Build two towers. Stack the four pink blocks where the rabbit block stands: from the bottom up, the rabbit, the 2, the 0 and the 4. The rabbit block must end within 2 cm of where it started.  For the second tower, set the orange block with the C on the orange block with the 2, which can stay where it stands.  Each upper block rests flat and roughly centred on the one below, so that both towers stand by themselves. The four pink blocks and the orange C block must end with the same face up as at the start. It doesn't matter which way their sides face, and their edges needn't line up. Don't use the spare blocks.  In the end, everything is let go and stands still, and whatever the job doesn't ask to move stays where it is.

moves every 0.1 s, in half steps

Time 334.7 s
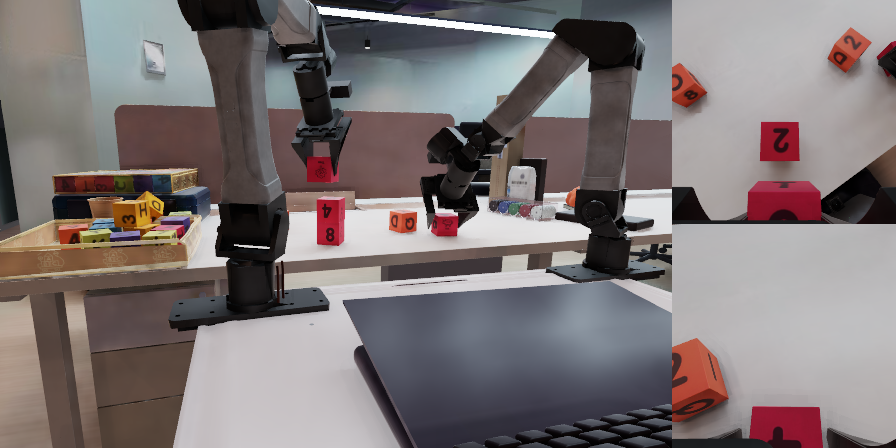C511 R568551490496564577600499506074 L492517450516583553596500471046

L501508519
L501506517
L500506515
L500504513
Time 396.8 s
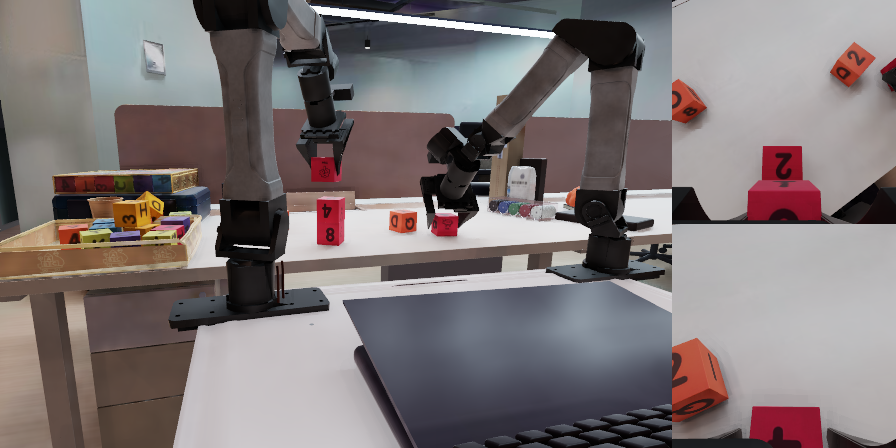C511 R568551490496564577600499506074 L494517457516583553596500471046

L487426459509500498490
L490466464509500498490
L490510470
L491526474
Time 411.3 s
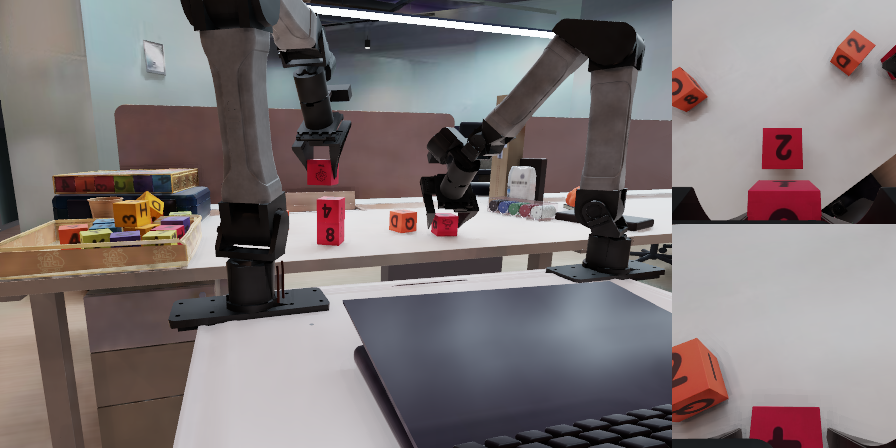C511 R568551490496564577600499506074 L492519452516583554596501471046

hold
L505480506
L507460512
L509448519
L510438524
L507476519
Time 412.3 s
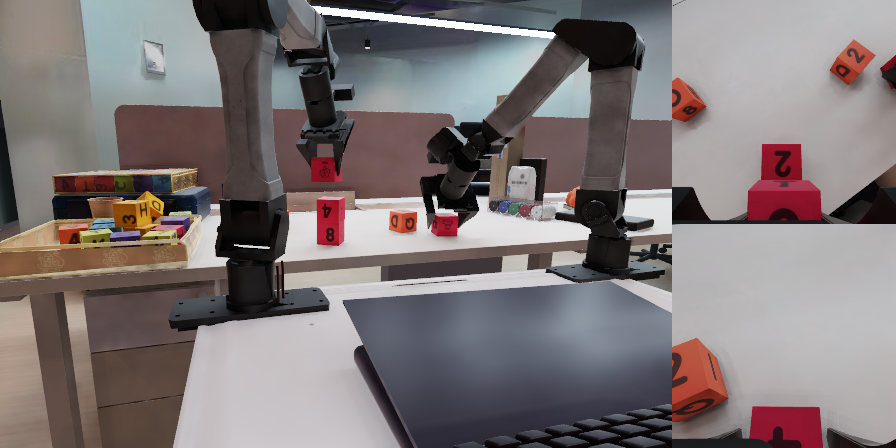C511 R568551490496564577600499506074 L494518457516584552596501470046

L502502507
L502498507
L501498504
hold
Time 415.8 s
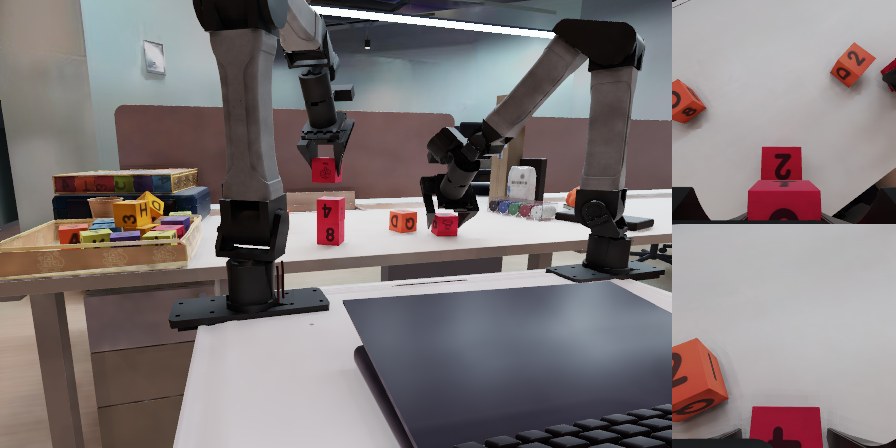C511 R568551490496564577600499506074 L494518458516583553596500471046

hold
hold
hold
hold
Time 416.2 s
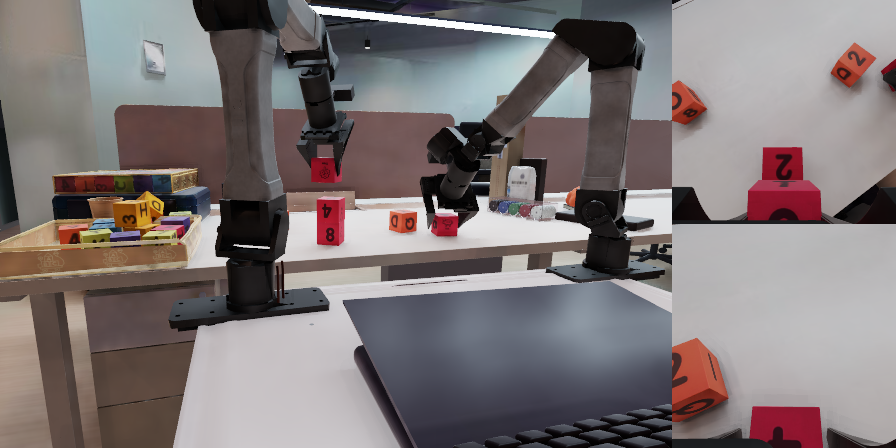C511 R568551490496564577600499506074 L494518458516583554596501470046

hold
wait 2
L496468486504498499490
L494436473509498497490
L490430464509498497490
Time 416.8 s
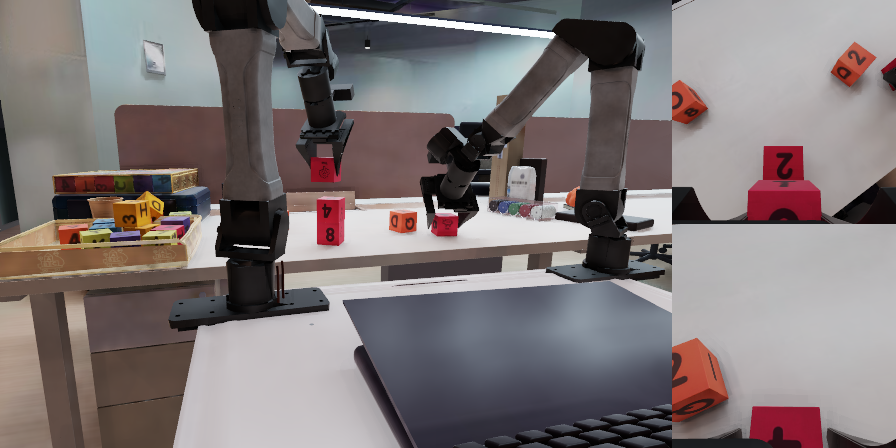C511 R568551490496564577600499506074 L493517457516583554596501470046

L488426457509498498490
L491462466507500498490
L493502475
L494518479
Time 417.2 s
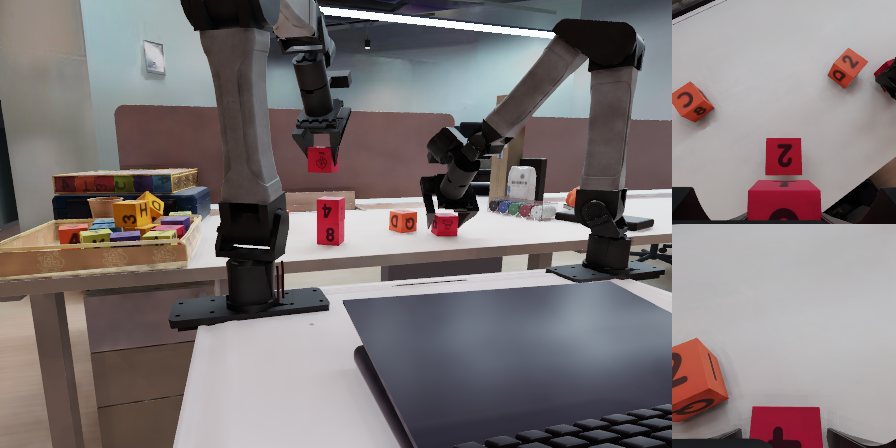C511 R568551490496564577600499506074 L492514453516581556596501471046

L497518482502500499490
L501512496502500499490
L503512505501500498490
L505506506
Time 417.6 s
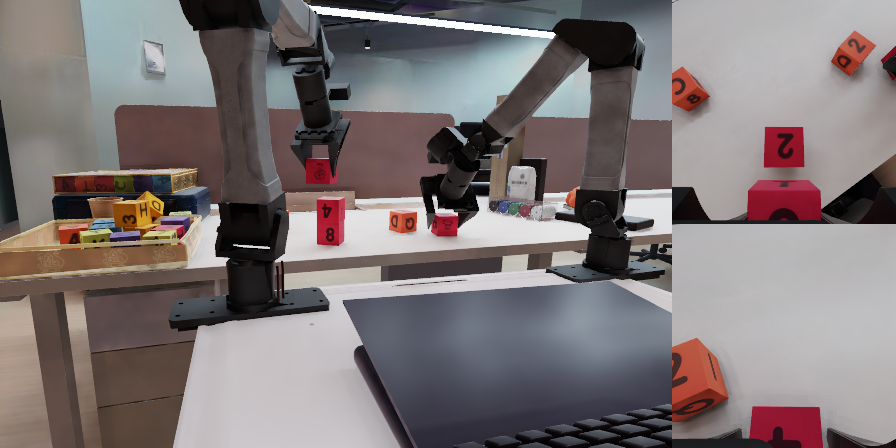C511 R568551490496564577600499506074 L492518452516583554596501471046

L503504503
L502504501
L502504499
L502506499
L503506497
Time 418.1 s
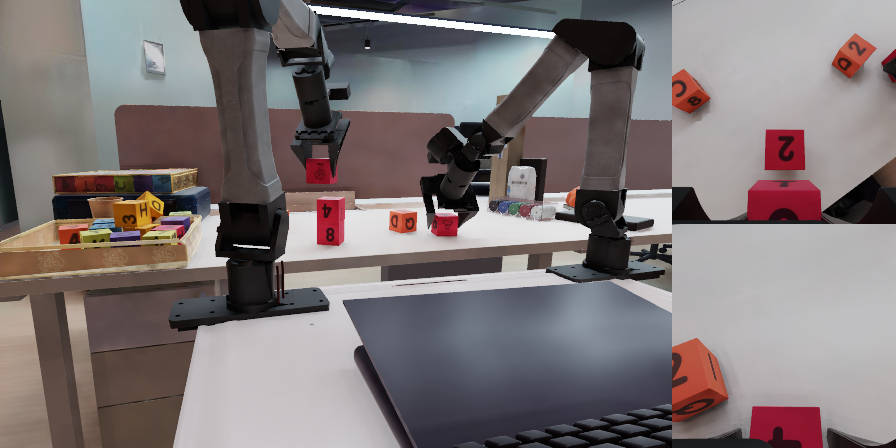C511 R568551490496564577600499506074 L492518452516582555596501471046

L503504497
L503502497
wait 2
L505480506
L509460513
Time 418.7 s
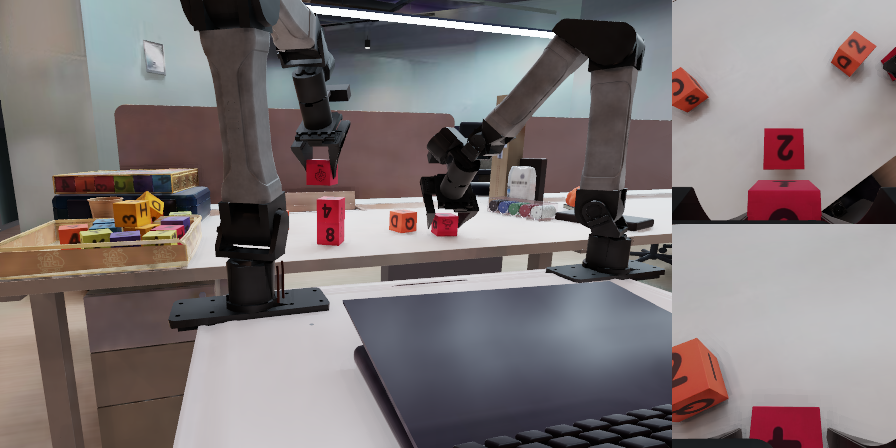C511 R568551490496564577600499506074 L492519452516583553596501471046

L511448520
L514438523
L511476518
L509518513
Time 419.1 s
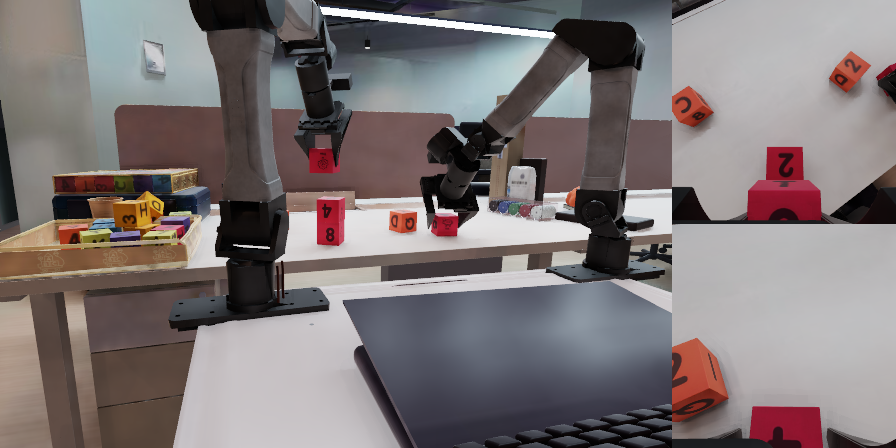C511 R568551490496564577600499506074 L493514457516582555596501471046

L507534504
L507532504
L505516504
L506500506
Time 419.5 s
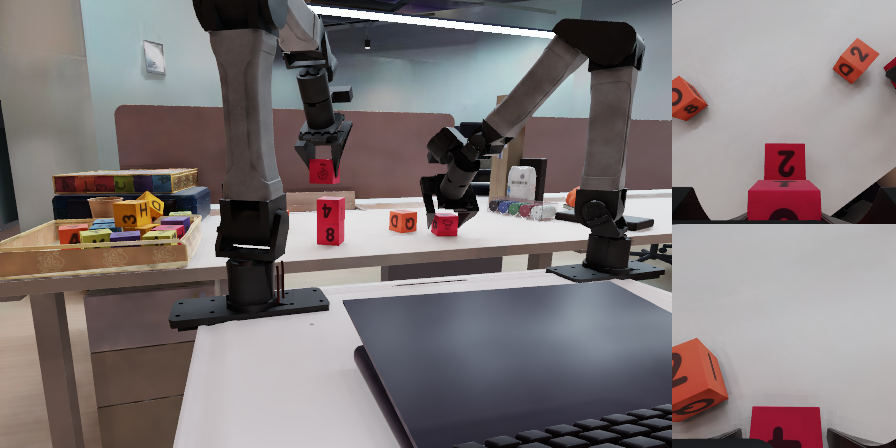C511 R568551490496564577600499506074 L493519457516584553596501471046

L506496506
L507496504
L506496502
L506498502
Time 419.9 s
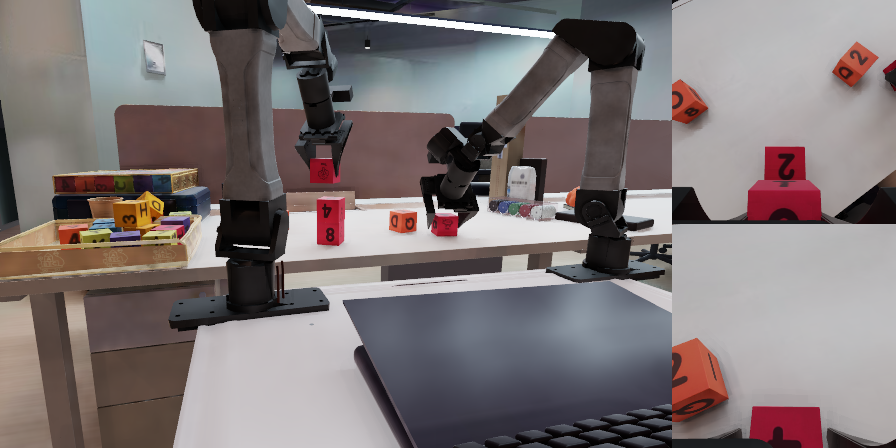C511 R568551490496564577600499506074 L493518458516583554596501471046

L504498499
L504498501
hold
hold
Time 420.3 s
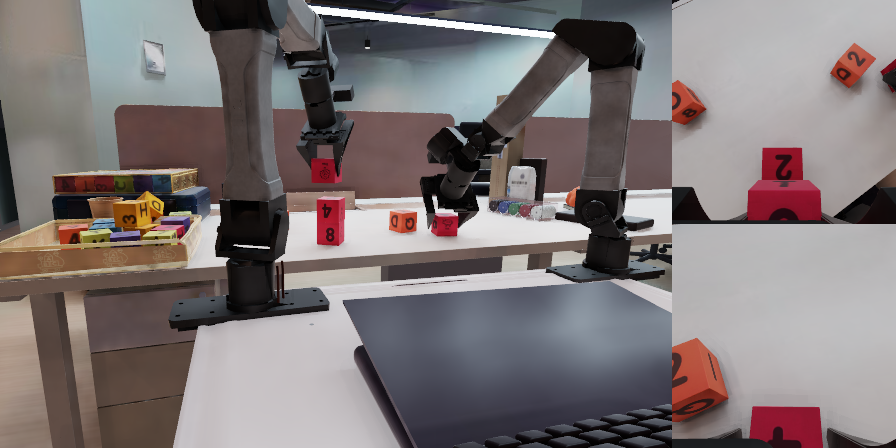C511 R568551490496564577600499506074 L494518458516583554596500471046

hold
hold
L494466486504500501490
L492434472508500500490
L488428463508500500490
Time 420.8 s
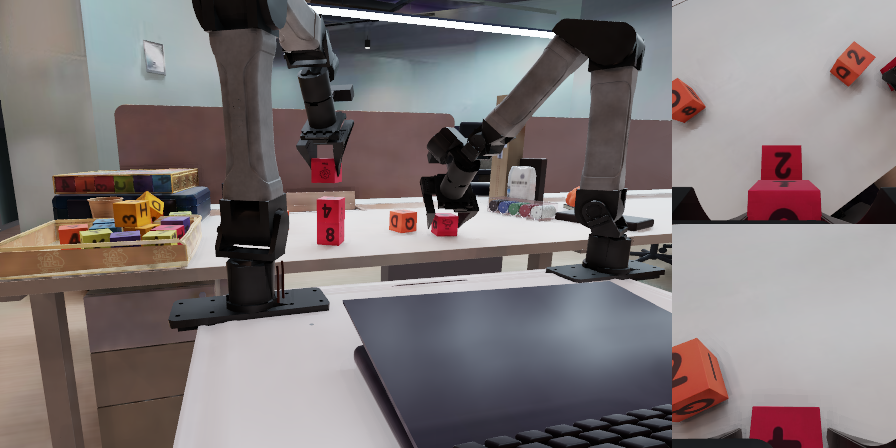C511 R568551490496564577600499506074 L494517457516583553596500471046

L487422459509500498490
L489458467509500498490
L491502474
L492520479
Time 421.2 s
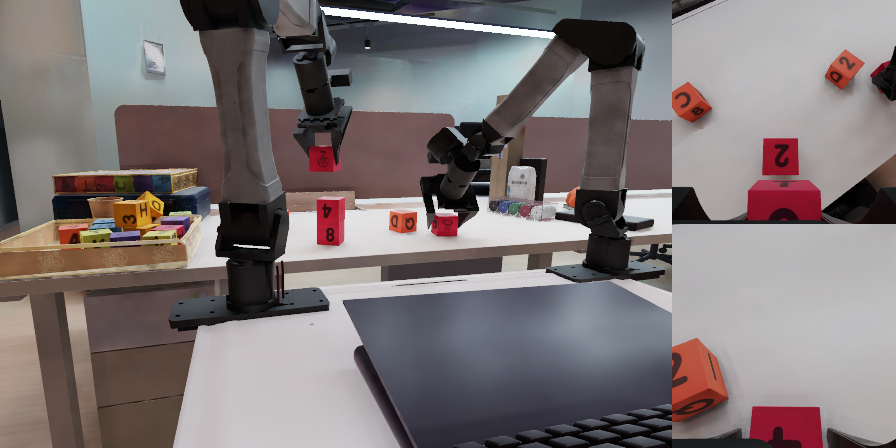C511 R568551490496564577600499506074 L493512454517580557596500471046

L493522483502500501490
L496514499502500501490
L498514508499500502490
L498508508
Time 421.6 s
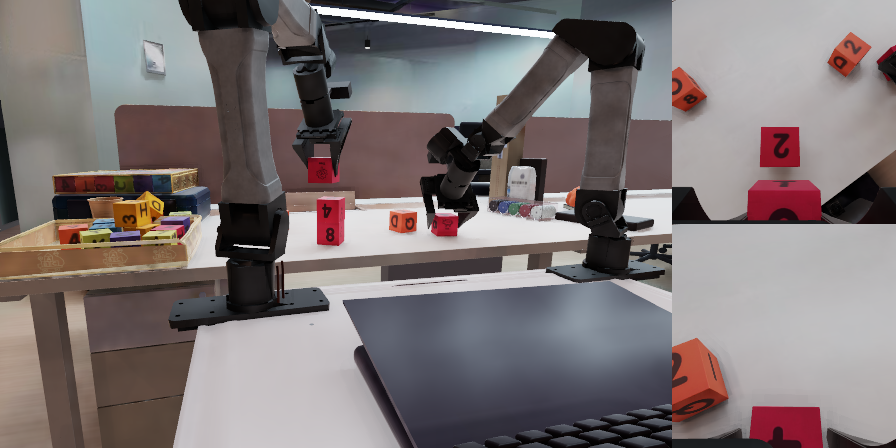C511 R568551490496564577600499506074 L493518451517583554596500471046

L498506506
L497504503
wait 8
L500480508
L502458515
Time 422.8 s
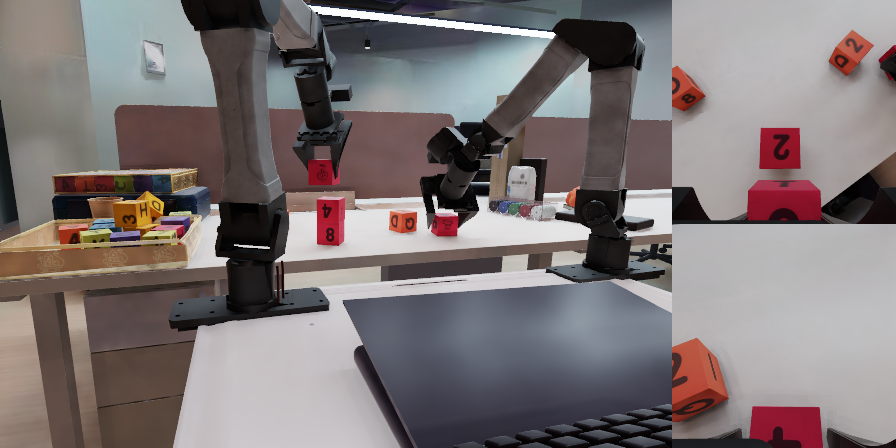C511 R568551490496564577600499506074 L493519452516583553596500471046

L504446522
L503440524
L502482515
L501526511
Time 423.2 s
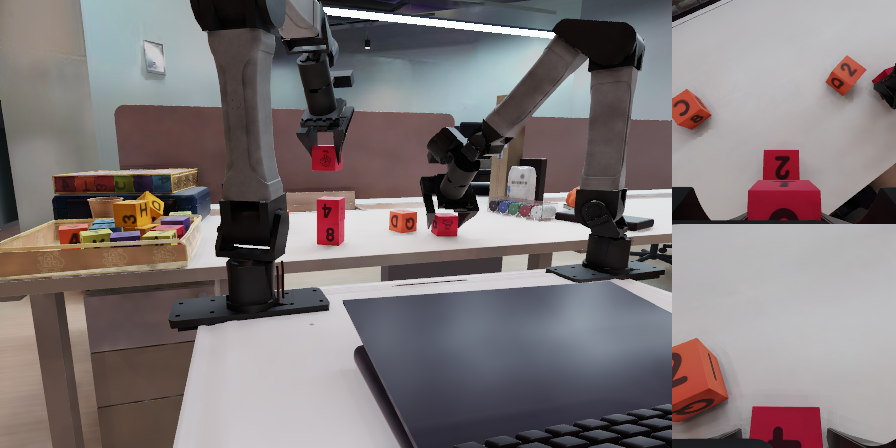C511 R568551490496564577600499506074 L494512458517581556596500471046

L499542502493500502490
L498540499
L498522499
L499506504
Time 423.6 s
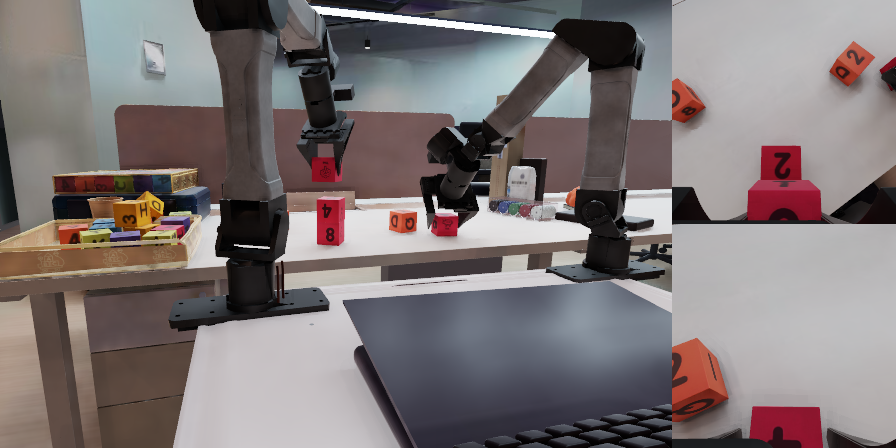C511 R568551490496564577600499506074 L494518458516583553596500471046

L501500504
hold
hold
L499504498
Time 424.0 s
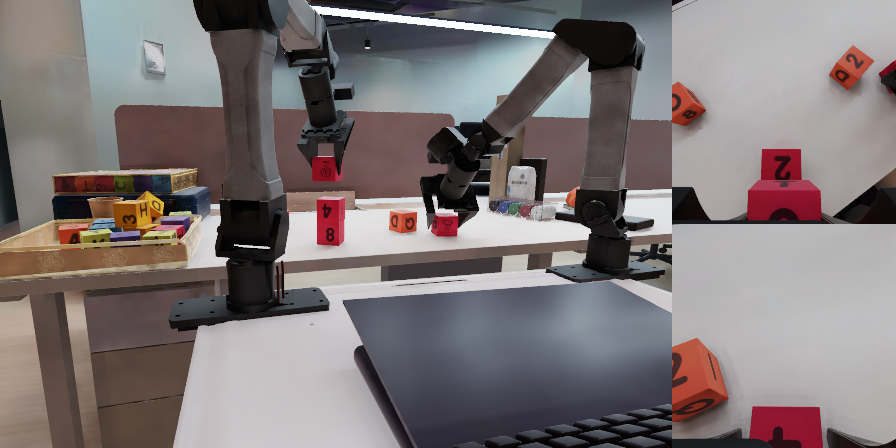C511 R568551490496564577600499506074 L494517458517583554596500471046

L499504498
L499504498
hold
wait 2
L503506524509500498490
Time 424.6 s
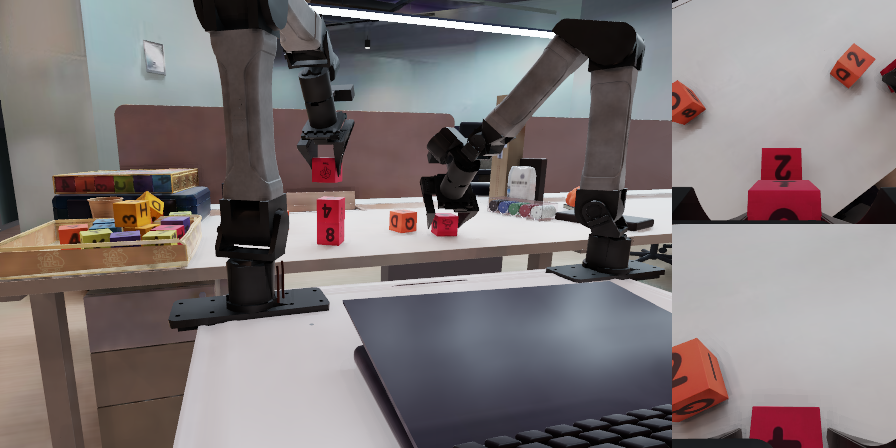C511 R568551490496564577600499506074 L494518458516583554596500471046

L506516548516500496490
L507526554513500498490
L507534554509500498490
R500500500500500500460 L502536536502500501490
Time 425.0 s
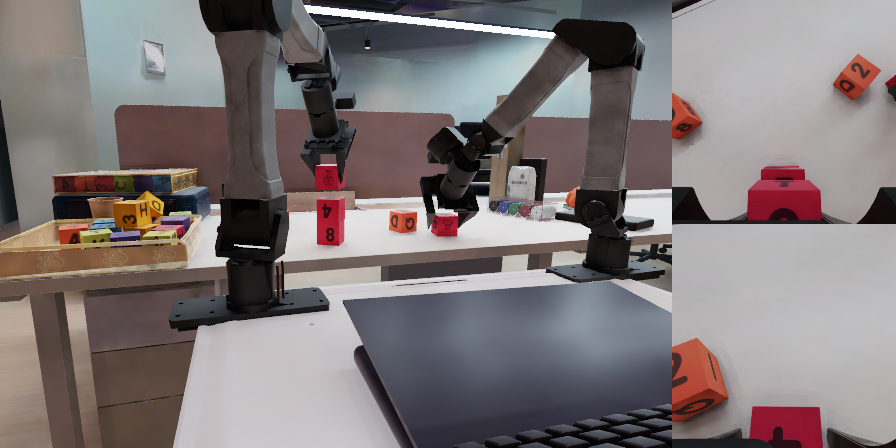C511 R568551490496564577600499506067 L496523464517580557596500471046

R500500500500500500460 L499536518496500501490
R500500500500500500470 L496530507493498502490
R500500500500500500485 L496528505491500502490
R500502500500500500485 L494526505491500502490
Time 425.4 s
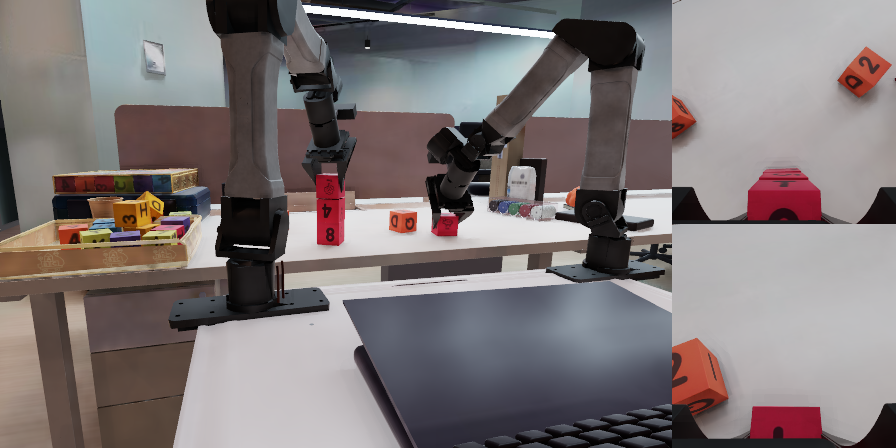C511 R568551490496564577600499506046 L496528465516582554596500471046

R500500500500500500485 L494526505493500502490
L495512503496500501529
L495506503498500501529
R493462504503500503490 L496478501498500501524
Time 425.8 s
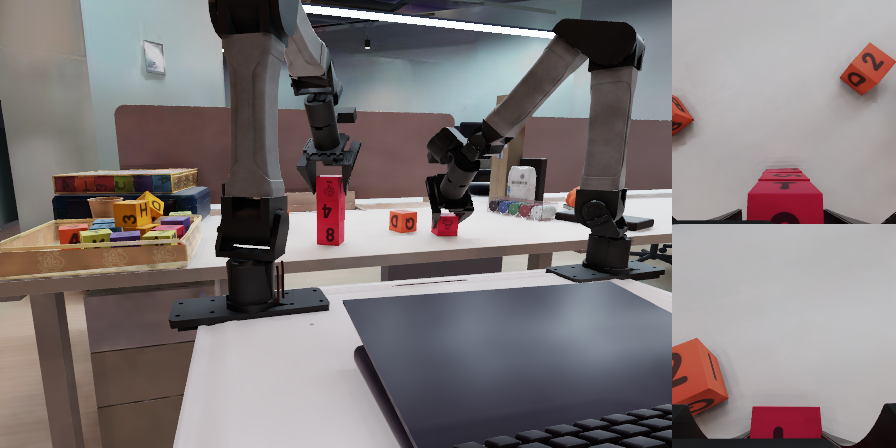C511 R568551490496564577600499506046 L496529466516583553596500471071

R485424508506500506490 L498444499
R462386495506496506490 L496396499
R440358484506492506490 L496358501502498499500
R421360465505476504490 L487342500504490499500
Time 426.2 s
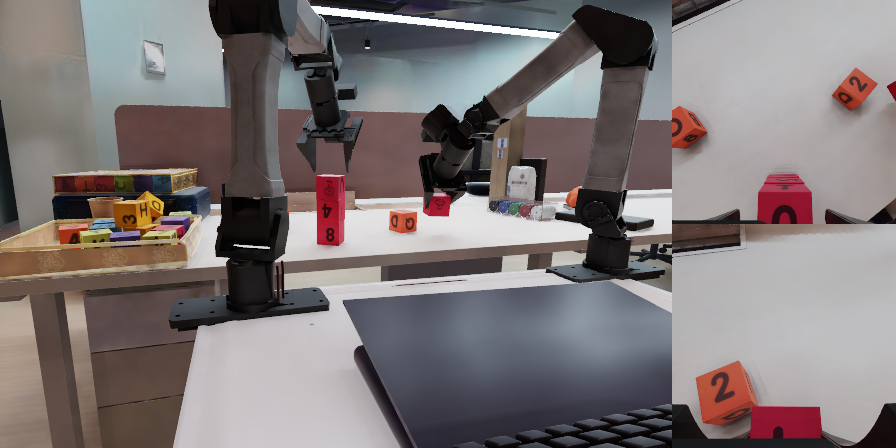C511 R560535490489561579599503511046 L497513469517580558596501471075

R425380452501466498490 L475348492500482500500
R431418446493456489490 L457382495494474500500
R427444444489446482490 L443412503492466500500
R419444444490436484490 L422460529494462498500
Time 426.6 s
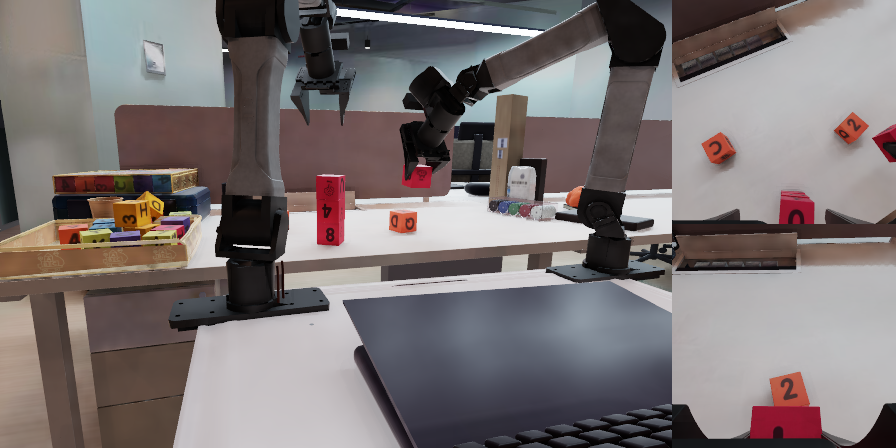C511 R546519485473560576595503531046 L492490474511574566598502481075

R413444442492428485490 L413490553501460496500
R409444441492424485490 L404544563501456496500
R405444440493422488490 L403580571503452497500
R400444438495422490490 L410600577511452497500
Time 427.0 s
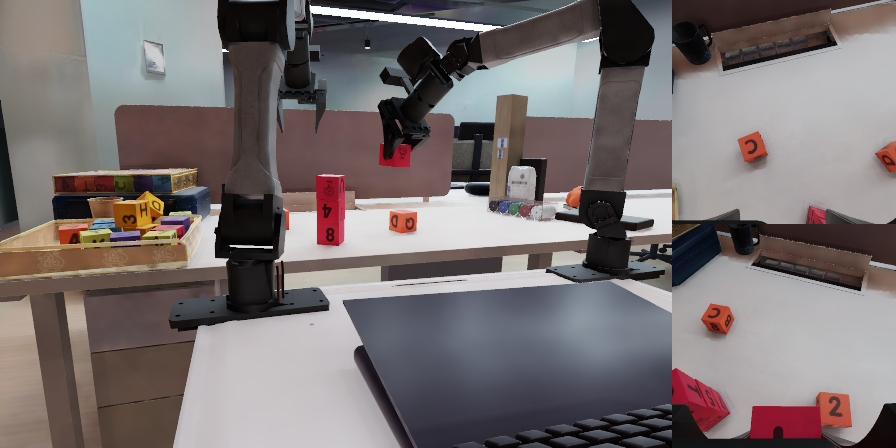C511 R533508479454560565582501558046 L478495481499575566600502500075

R398448436495420490490 L416608583517450499500
R399456434495424488490 L426602586523452501500
R401464434495430488490 L432590588529454500500
R411482435495440488490 L445578579529460500500
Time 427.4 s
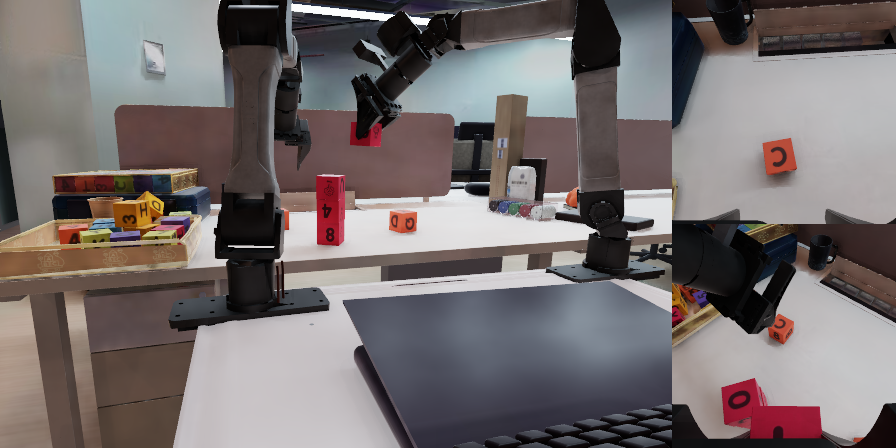C511 R513496472433560543554500584046 L465518491481573566597504524075

R420496438495448488490 L450572568527466502500
R440532450495458488490 L464558556525472501500
R451558462495466490490 L472550544521478500500
R472560475496476493490 L482532532517482499500
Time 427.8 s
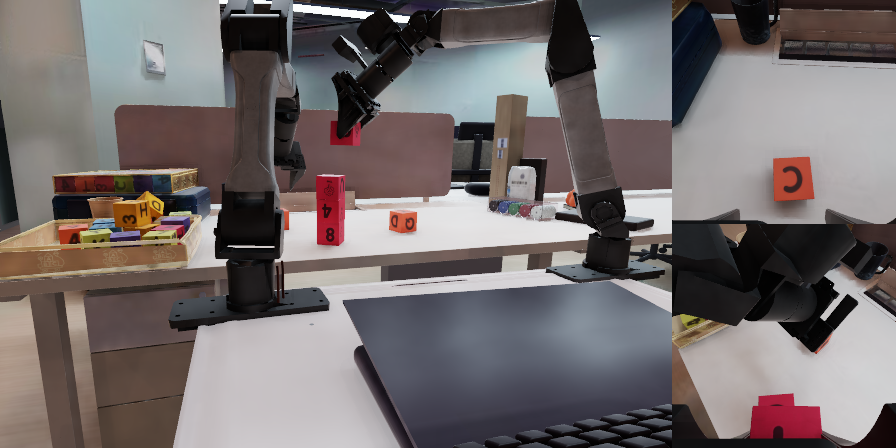C511 R504497466428563529537499593046 L461530496472568568594504535075

R482552484497482495490 L486520525513486498500
R485536489499488498490 L490508518511490497500
R483520493500490500490 L492504512507492498500
R483512495499492502490 L493506508503494497500
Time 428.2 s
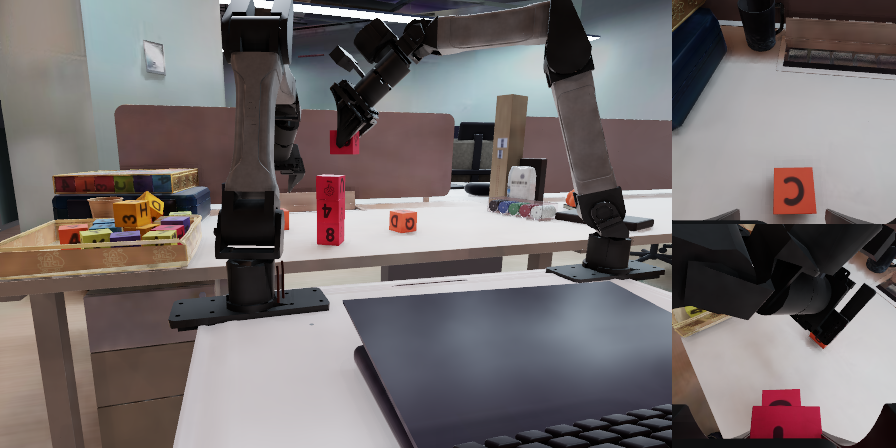C511 R503501465428565526534499594046 L460531499469565570592502538075

R485514495499494502490 L494506505503496497500
R485514495499494502490 L496508505
R487514496 L495508503
R489516495 L496508501
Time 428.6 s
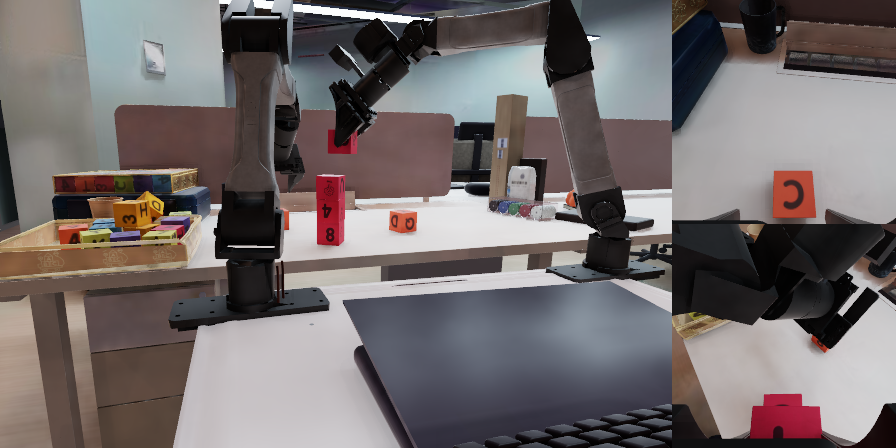C511 R502501465427563525532499595046 L459531499469564571592501539075

R494516494 L498506499
R497512495 L500506500
R499504498 L502504499
hold
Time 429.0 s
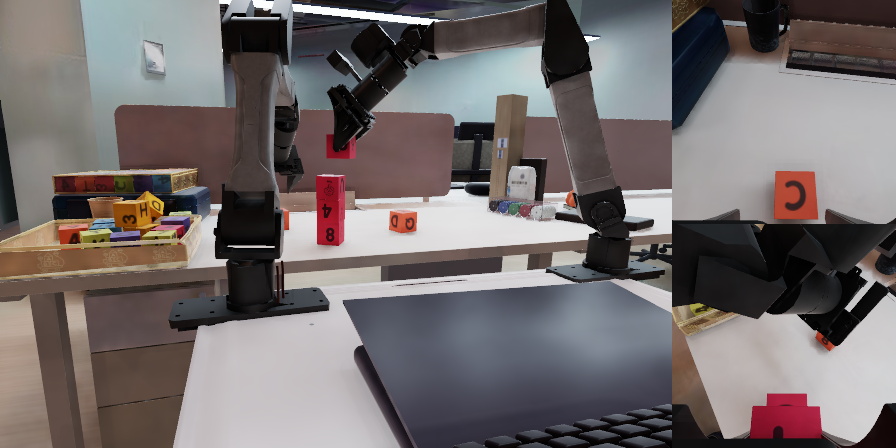C511 R501503464427564524531500595046 L459532499469564570592501540075

R501496502
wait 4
L507498519502502501500
L512494535506502500500
L511520553508502500500
L508532569513502500500
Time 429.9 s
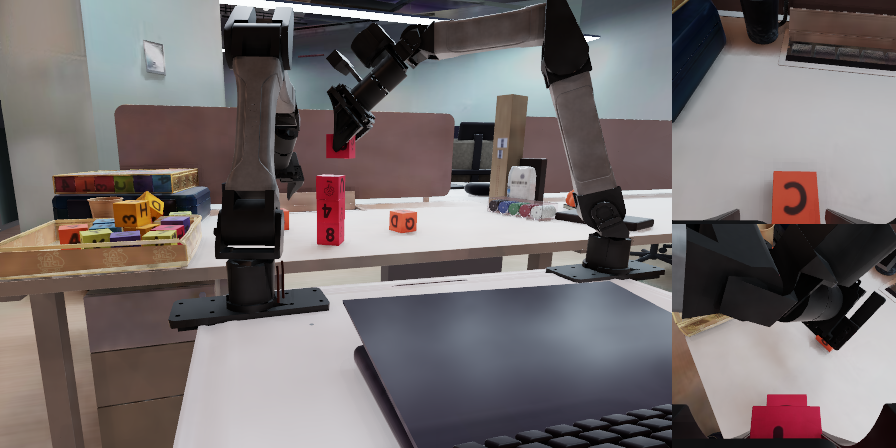C511 R501503464427564524531500595046 L459538501469566569592502540075

L507550559513502500500
L508562542510502501500
L508550528508502500500
L508548515506502500500
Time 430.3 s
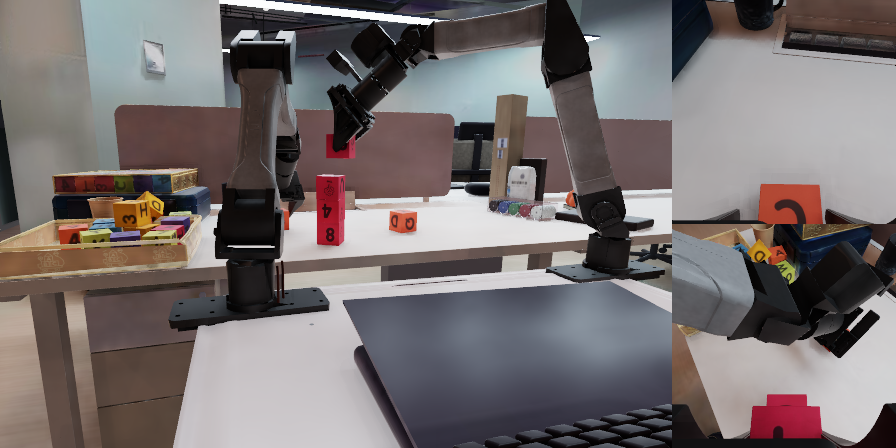C511 R501503464427564524531500595046 L459550506469565569592501540075

L506536508504502501500
L503524505502500501500
L504508507
L503498509
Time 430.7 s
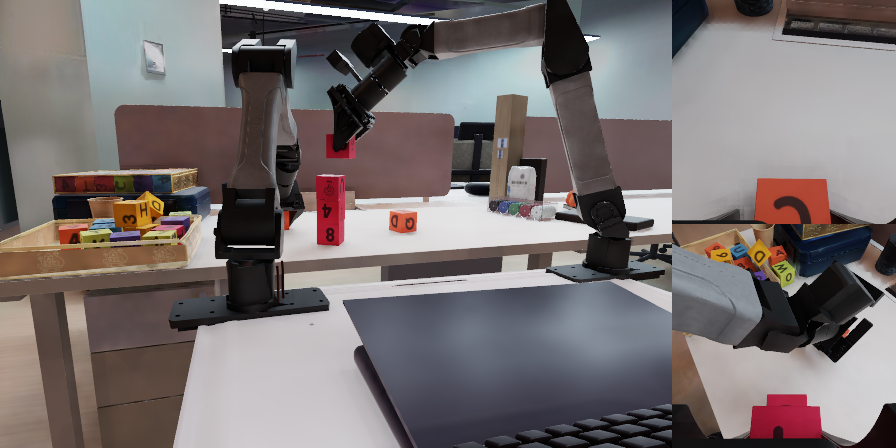C511 R501503464427564524531500595046 L459555505469566569592502540075

L503496509
L504496507
L505496506
L505498506
L503498505
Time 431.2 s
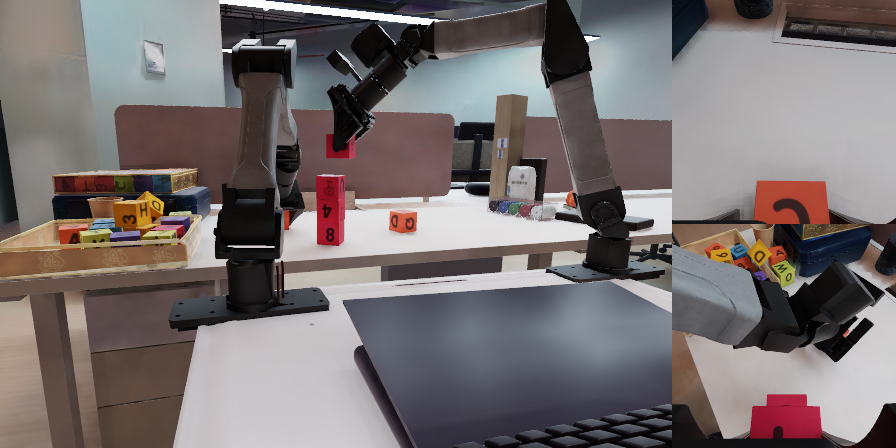C511 R501503464427564524531500595046 L459555506469565569592501540075

L503498505
L503496505
L503496505
L503494505
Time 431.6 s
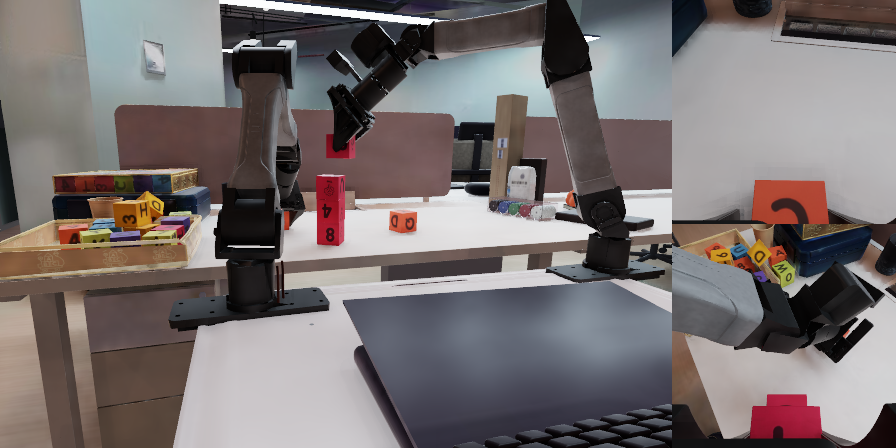C511 R501503464427564524531500595046 L459555506469565569592501540075

L501494504
L499494504
L497494503
L497494503
R484504504503500503490 L499494504
R470512510504500507490 L499494504
R465522512504500507490 L499494504
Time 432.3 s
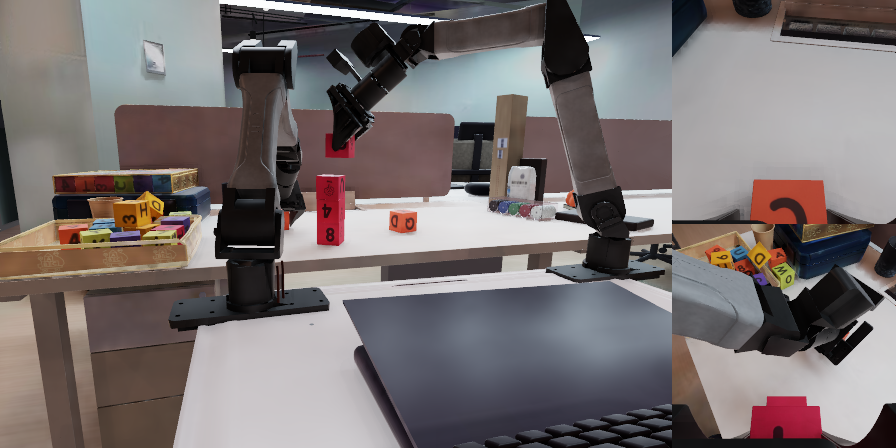C511 R501503464426563524531500595045 L459555506469565569592501540075

R460536515502500507490 L499494504
R467552511501500498490 L499496504
R475564507498500493490
R482562505497500491490 L500500500500500500460
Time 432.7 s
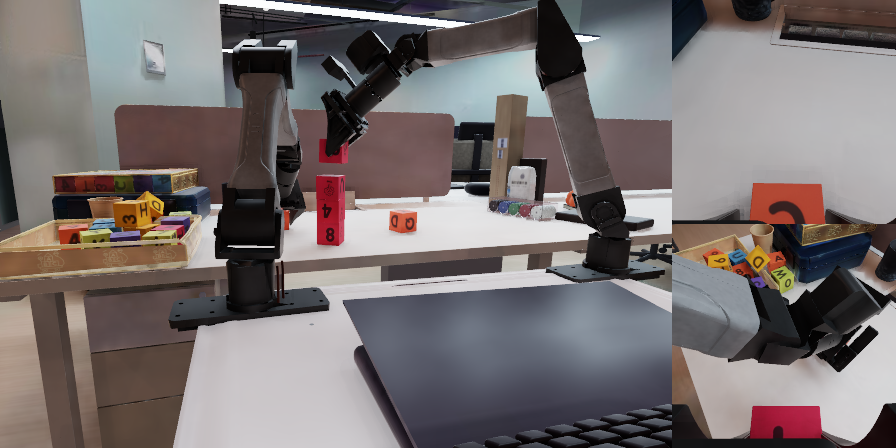C511 R498506466426562524531500595045 L459554506469565570592501540068

R487552502496500493490 L498500499500500500460
R487548502498500493490 L500500500500500500470
R487550502498500493490 L500500500500500500485
R487540502497500495530 L501500498500500500485
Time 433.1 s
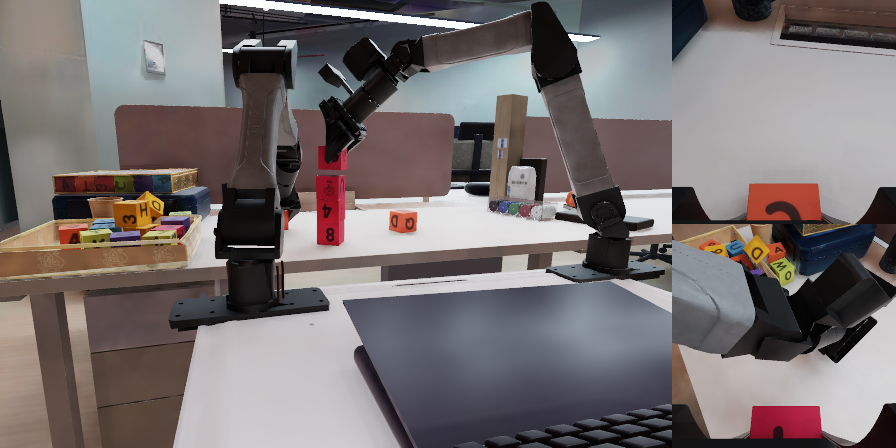C511 R497510466427564524531500595047 L459554506469564570592501540046

R489530501499500498530 L498500499500500500485
R515496492500500500525
R541468483 L501500498
R584446479 L503452503504500499490
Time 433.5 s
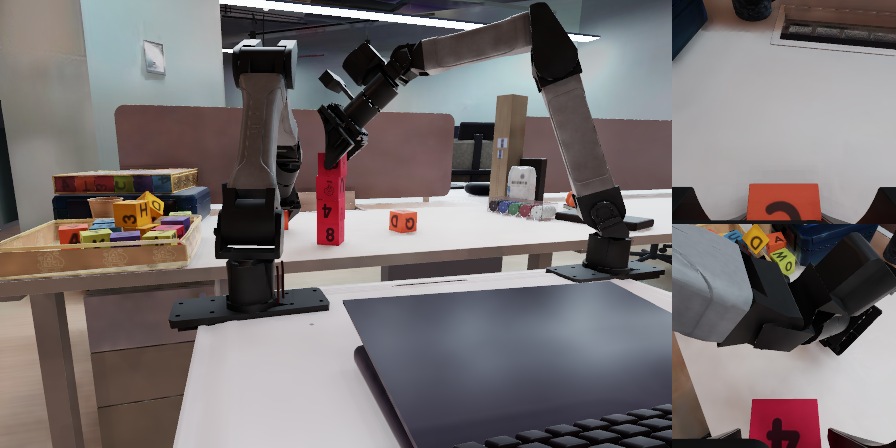C511 R500512465429566523531500595075 L459554506469564570592501540046

R617418479503502505500 L506404508509500498490
R645418496503514505500 L535368500509506498490
R659434519501526502500 L566338491509510498490
R662468539499538498500 L608336476506524500490
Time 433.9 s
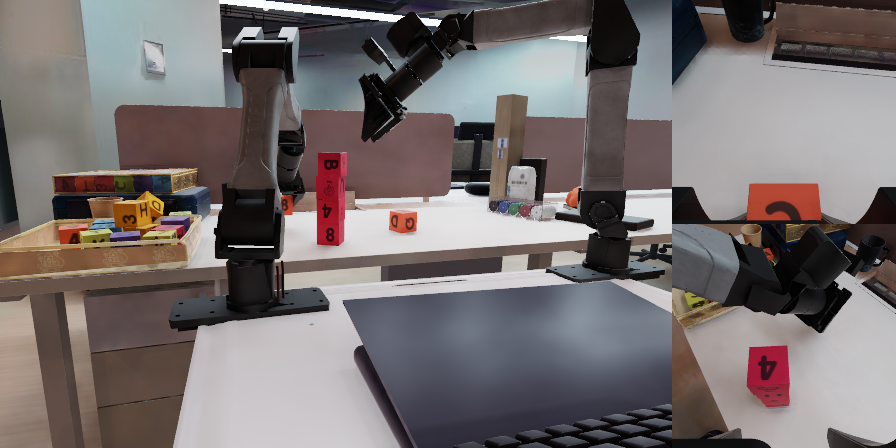C511 R521497465427561530537499593075 L464541508471562573593500537046

R659494546496546493500 L633354469504534499490
R654506549492554491500 L641392457498544501490
R653506555492560491500 L639424448493552502490
R652502557494564494500 L637446448491558503490
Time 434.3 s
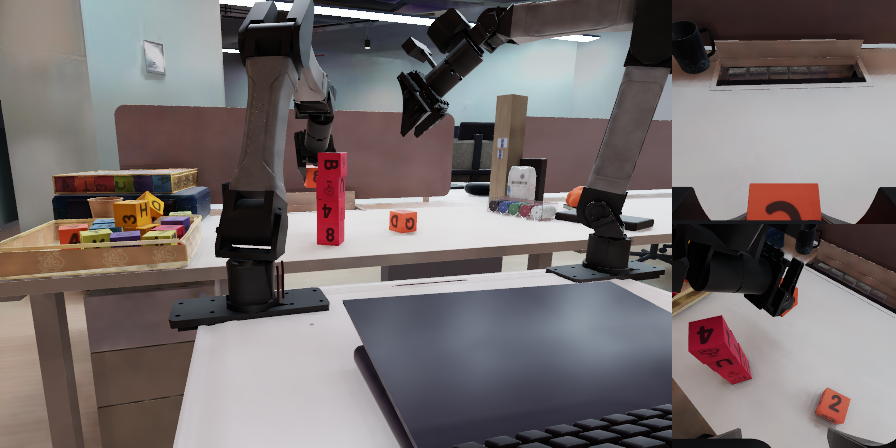C511 R544495473437562547559500581075 L487525506486560579598499518046

R652502557495568494500 L640448451493564504490
R651504554495568494500 L645466456491568503490
R651508554494566494500 L650484460490568505490
R649508552493564496500 L650494462493566504490
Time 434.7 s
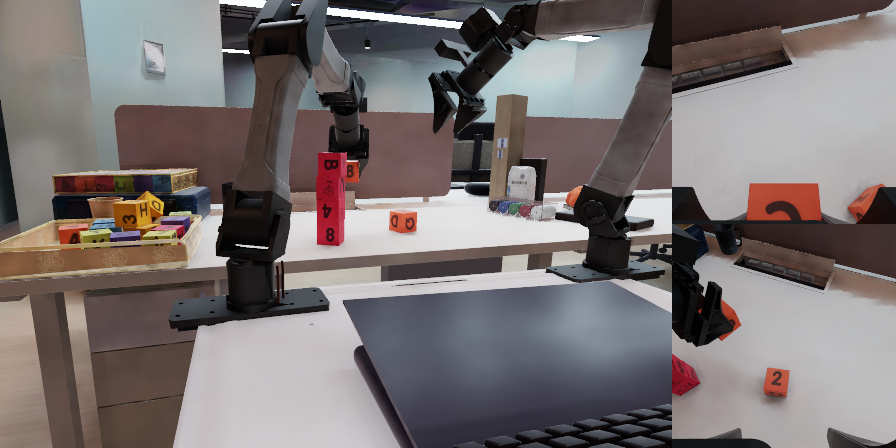C511 R564493482453562563580500561075 L508522503507561579600500492046

R648510549493560496500 L648508461492564506490
R631494542498550499500 L636524470494556505490
R616476537504542501500 L623528479497548503490
R591492532498530499500 L591552475494538505490
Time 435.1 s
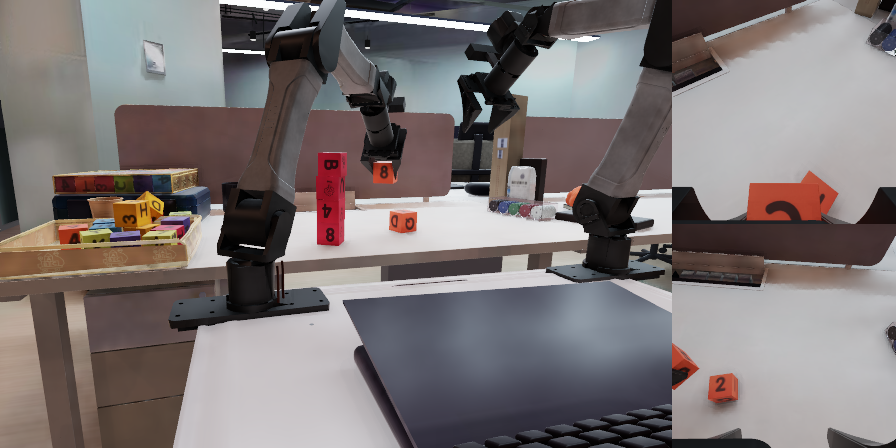C511 R587492492474562574594500533075 L533523499528562573593500464046

R572510532492522498500 L566568474492530506490
R550510521492512498500 L540558479494522505490
R531506516492506498500 L524550484495516503490
R511510512 L512538487495512503490
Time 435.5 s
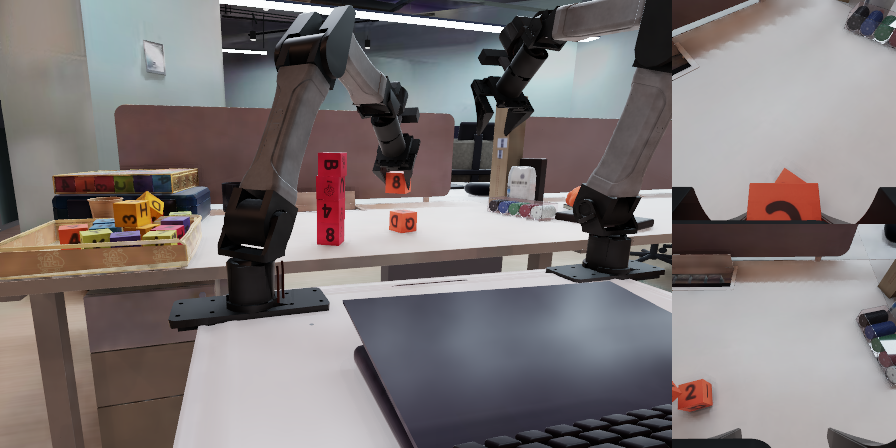C511 R596494495483564575597499523075 L539529497533563570590500457046

R500514513 L508530488497512503490
R497514511 L506528487495510503490
R497512510 L505526485495510503490
R497510510 L503528484494510505490
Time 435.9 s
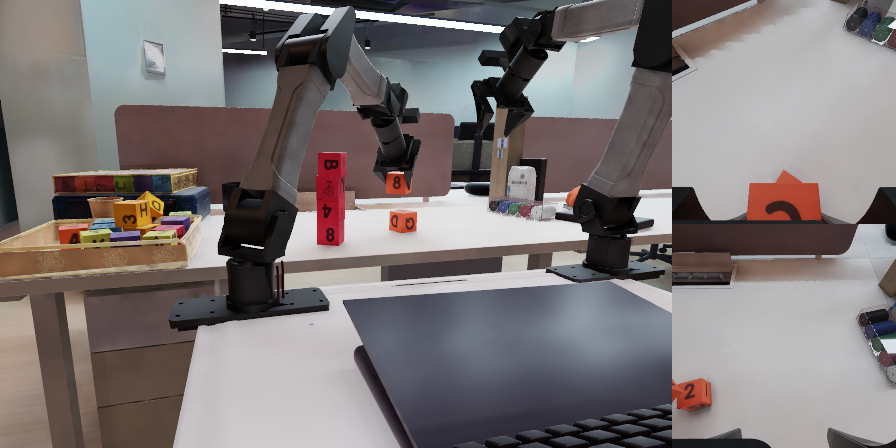C511 R597494496482564574597499524075 L539529498534562570590500457046

R497510510 L503528484494510505490
R497510510 L502526486495508503490
R497510510 L502520488495506503490
R499508510 L502510494
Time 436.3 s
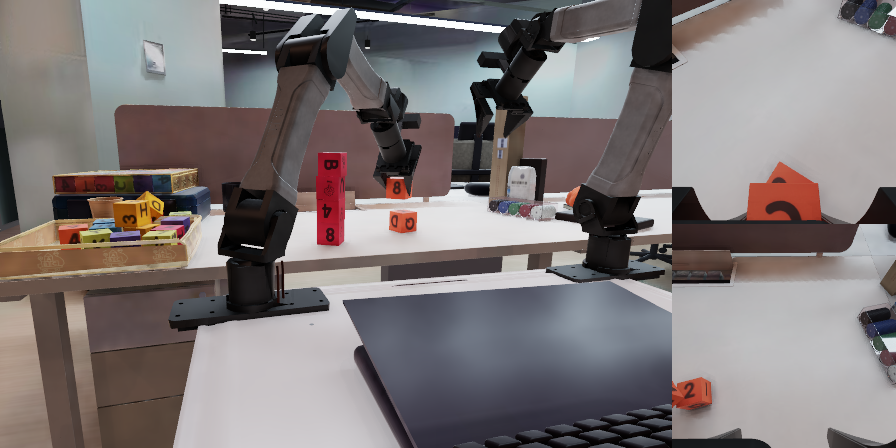C511 R596495496482565574597499524075 L540532496536565568588501453046

R500504508
R501500504
hold
hold
